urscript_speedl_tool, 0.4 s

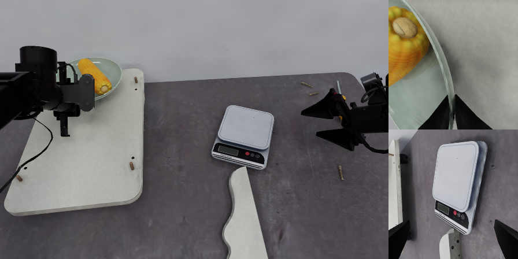R 280 458 424, -68 59 44, 64 77 -5, 88. L -304 470 512, -1 74 68, 1 68 -74, 6. Camera 605, 0 75 66, 100 0 0

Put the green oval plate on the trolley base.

speedl(in_tool([0.051, -0.006, 0.032, 0.12, -0.23, 0.20]), a=5) # right
rq_move(0) # right
speedl(in_tool([-0.005, 0.030, 0.033, 0.00, 0.00, 0.00]), a=5) # left
rq_move(255) # left
